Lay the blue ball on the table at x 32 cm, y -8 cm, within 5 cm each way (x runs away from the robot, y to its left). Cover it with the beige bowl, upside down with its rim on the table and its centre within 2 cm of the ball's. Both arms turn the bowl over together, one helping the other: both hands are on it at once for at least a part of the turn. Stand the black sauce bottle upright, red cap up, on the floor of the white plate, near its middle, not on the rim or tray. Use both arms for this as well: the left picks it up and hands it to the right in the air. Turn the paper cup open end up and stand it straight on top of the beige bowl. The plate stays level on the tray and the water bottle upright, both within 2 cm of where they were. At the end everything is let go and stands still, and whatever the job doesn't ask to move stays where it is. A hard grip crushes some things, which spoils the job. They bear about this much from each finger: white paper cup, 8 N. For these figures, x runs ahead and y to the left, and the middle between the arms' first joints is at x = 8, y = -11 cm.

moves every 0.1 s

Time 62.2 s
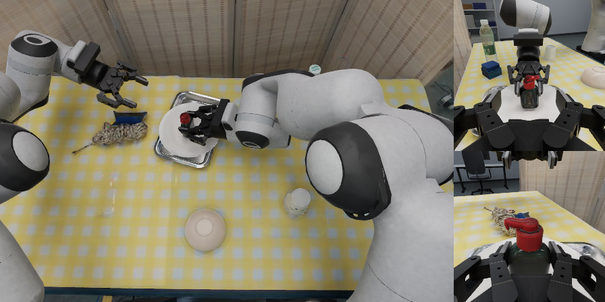C567 R460708362410531530531500595048e546593284 L433684372590532470469500405072e394614286

R502504500500501499528
R502504500500501499528
R500501499500500501521
R498497500500500501512
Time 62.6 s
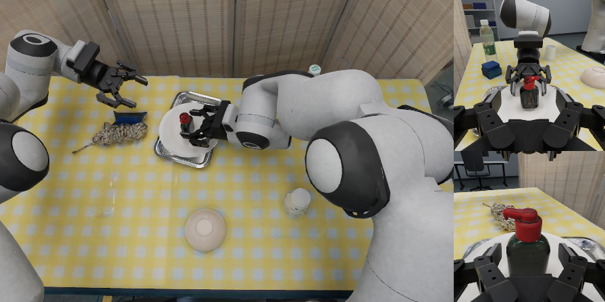C567 R461710362411533530532500595075e546594285 L433683372590532470469500405072e394614286

R497495500
R497494500
R497494499
R497494499
R497495498
R498495498
R498495498
R498495498
R504493496
R510490494
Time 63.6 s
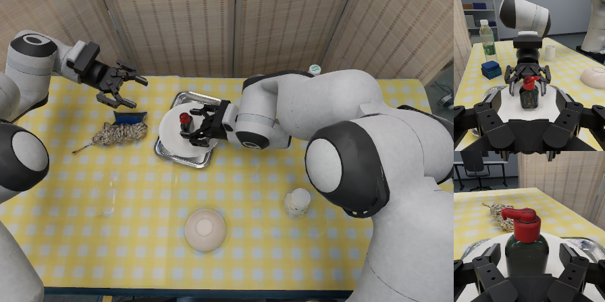C567 R461710363411533530532500595076e547594285 L433684372590531470469500405072e394614286

R523486490500500501509
R535482486500500501509
R543477479500499502506
R548473473
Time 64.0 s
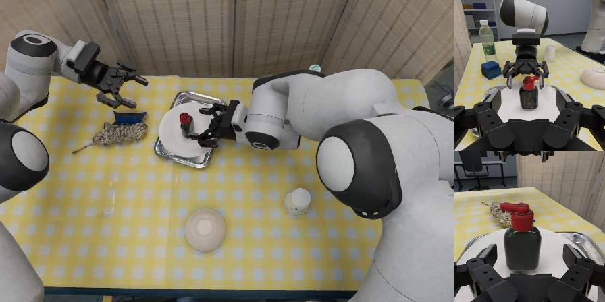C567 R469709362411532531533500594085e550591283 L433683372590531470469500405072e394614286

R546472470
R545474466e521466471
R544476464500499502500e520468471
R544477462500499503500
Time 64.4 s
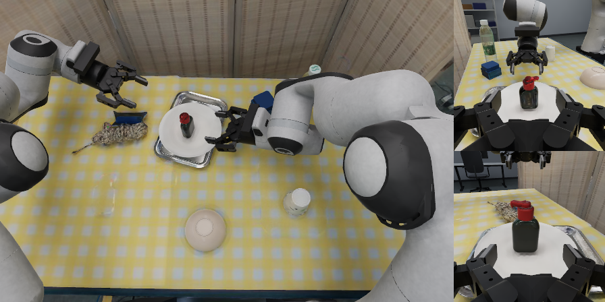C567 R482705356411532531533500594085e556585278 L433683372590531470469500405072e394614286

R533480467501499503500
R532482467501499503500
R533483466501499503500
R537483463500498503500
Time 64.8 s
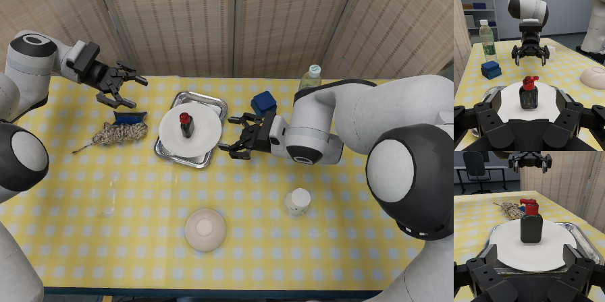C567 R492703349410530531533500594085e561581273 L433683372590531470469500405072e394614286

R532484469
R534484469501499503500
R536484467501500503500
R539484464501500503500
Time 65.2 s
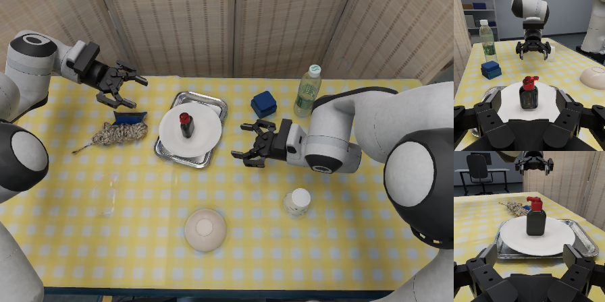C567 R502701342409528531532500595085e565578270 L433683372590531470469500405072e394614286

R532485469
R533485469
R534484467501499503500
R537484464501499503500
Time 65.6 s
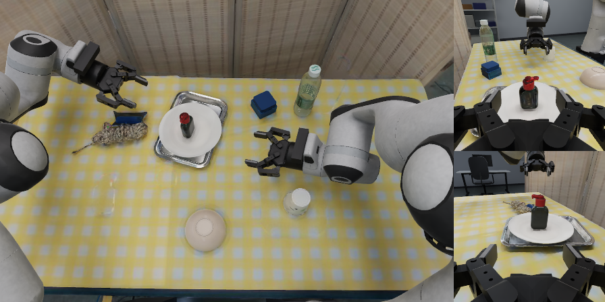C567 R511701335409527531532500595085e568576266 L433683372590531470469500405072e394614286

R530485470501500503500
R532486470501501503500
R533486468501500504500
R536486465501500504500
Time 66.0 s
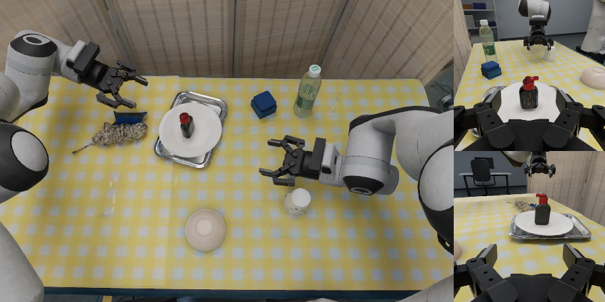C567 R521700328408525531532500595085e571574262 L433683372590531470469500405072e394614286

R530487471500500503500
R531487470500501503500
R531486469501500504500
R534486465501500504500
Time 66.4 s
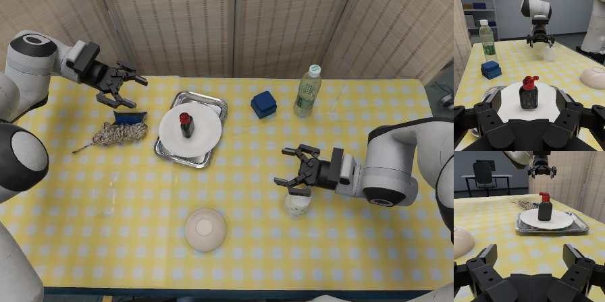C567 R531700321408524531532500595085e575574260 L433683372590531470469500405072e394614286

R528487471501501504500
R529488471501501504500
R530488469501501504500
R533488466501500504500
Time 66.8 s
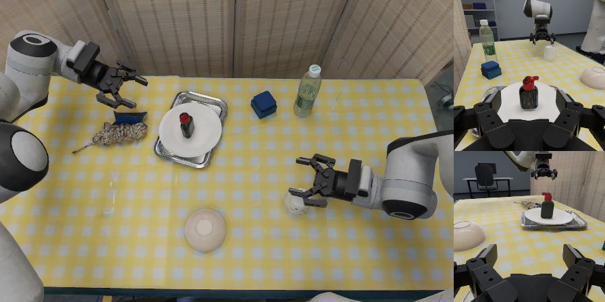C567 R540700314407522531532500595085e579574257 L433683372590531470469500405072e394614286

R526489473501501504500
R526490473501501504500
R524492473501501504500
R522493473501500504500
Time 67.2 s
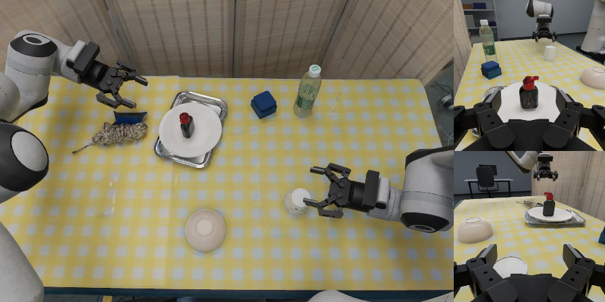C567 R549699307407521531532500595085e583574254 L433683372590532470469500405072e394614286

R520494476501501505500
R517494479501501505500
R510495485501501505500
R507497488500500504500
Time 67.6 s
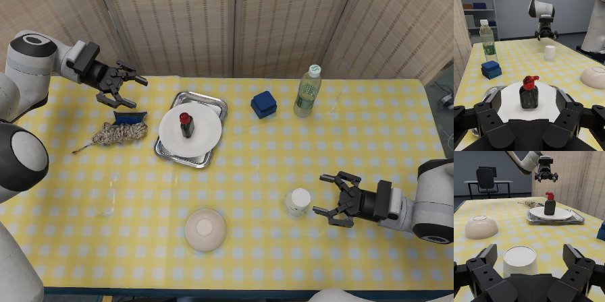C567 R554700302407519532533499594085e586574253 L433683372590532470469500405072e394614286

R504499490500500504500
R504500490500500504500
R504500490501500504500
R505500490501500504500
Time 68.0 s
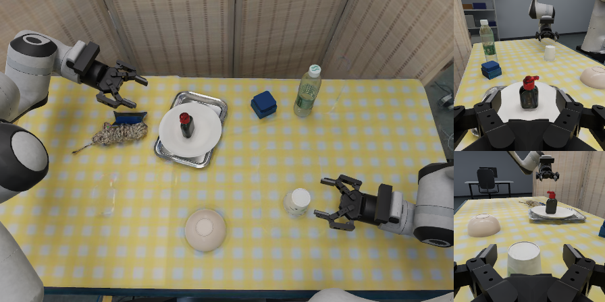C567 R555701300407519532532500595085e587576253 L433683372590532470469500405072e394614286

R506500490501500504500
R506499491501500504500
R504497493500500504500
R503495495500500504500
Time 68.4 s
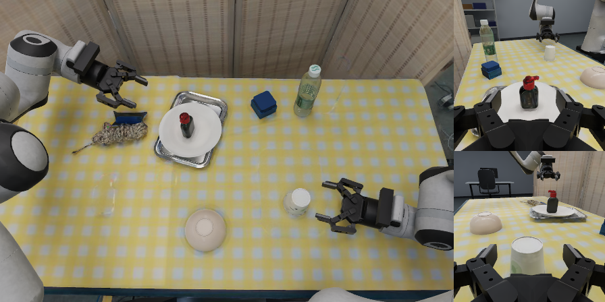C567 R556703298407518532532500595085e589577254 L433683372590532470469500405072e394614286

R501494497500500504500
R501493497500500504500
R501493497500500503500
R501493496500501503500
R501493496500501503500
R501493496500501503500
R500493496500501503500
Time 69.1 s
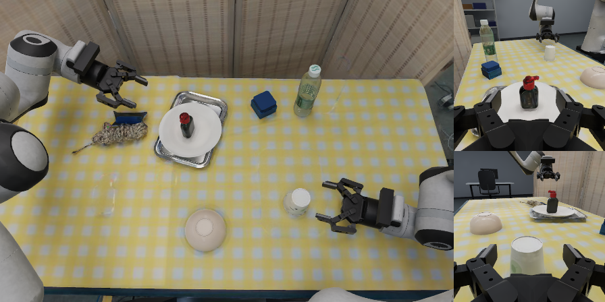C567 R556703298407518532532500595085e589577254 L433683372590532470469500405072e394614286

R500493496500501503500
R500494496
R500495497
R499495497
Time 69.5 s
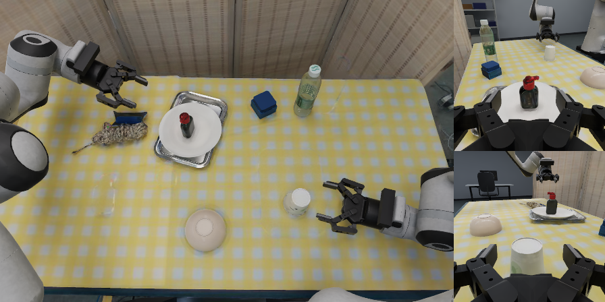C567 R557702298407517532533500594085e590577254 L433683372590532470469500405072e394614286

R499496497
R499497497
R499497497
R499497497
R499497497
R499497497
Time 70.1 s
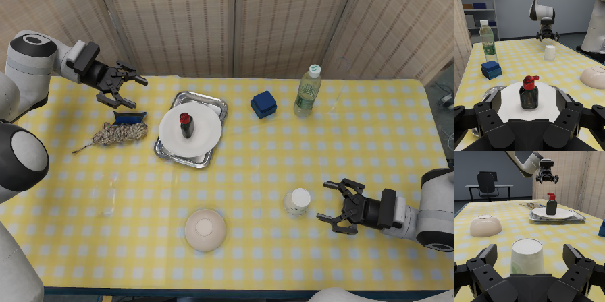C567 R557702298407516533533500594085e590577254 L433683372590532470469500405072e394614286

R499498498
R498498498
R498499499
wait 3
R494504500500502500500
R488509500500505500500
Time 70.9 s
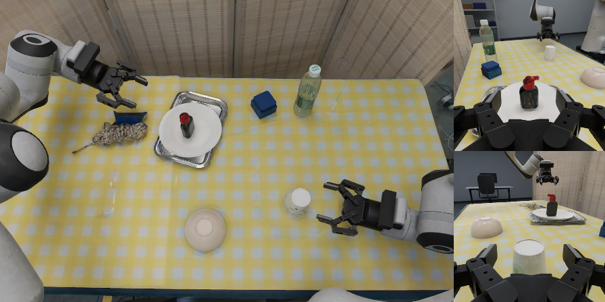C567 R556702297407515533533501594085e590578254 L433683372590532470469500405072e394614286

R480518503500506500500
R477526507500507499500
R478527509500505498500
R479527510500503498500
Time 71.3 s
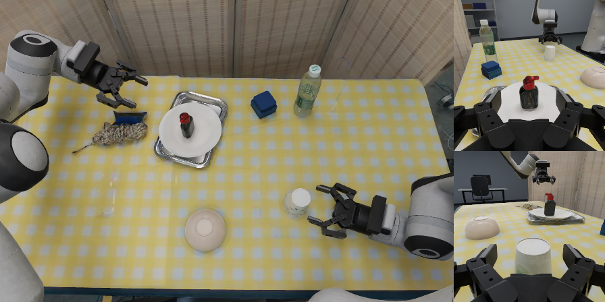C567 R551706297408513538538501592085e591580257 L433684372590532470469500405072e394614286

R482524511
R485522512
R488520512499501497500
R491519512499501497500
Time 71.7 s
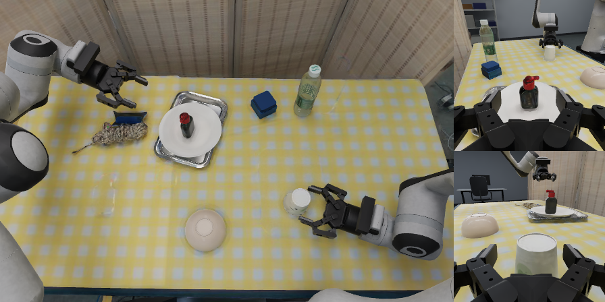C567 R547710298408513538538501592085e592583260 L433684372590532470469500405072e394614286

R494515511499501497500
R494515511
R494515511
R493516511
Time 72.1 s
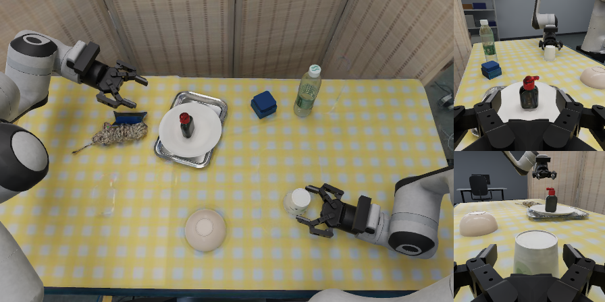C567 R546712299408513538538501592085e592585262 L433684372590532470469500405072e394614286

R492516511
R493514510
R495512509
R497510508
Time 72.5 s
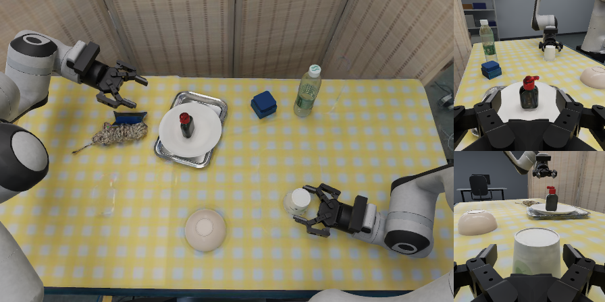C567 R544713299408513538538501592085e593586263 L433684372590532470469500405072e394614286

R498509508
R498507507
R498505505
R499503503
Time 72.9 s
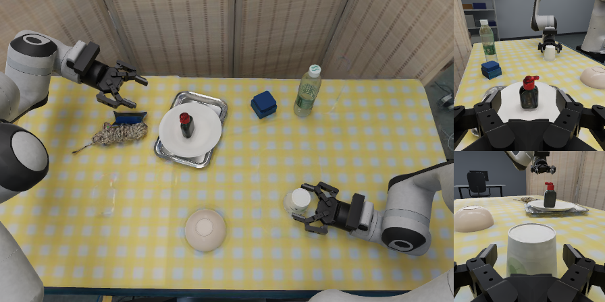C567 R544715301409515539539501592085e592587264 L433684372590532470469500405072e394614286

hold
hold
hold
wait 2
R501499499500501500479
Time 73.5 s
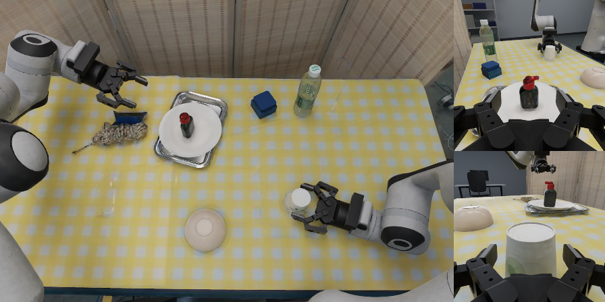C567 R544716302409516538539500592083e592587264 L433684372590532470469500405072e394614286

R501499499500501500479
R501499499500501500483
R500499499500500500492
R500499498
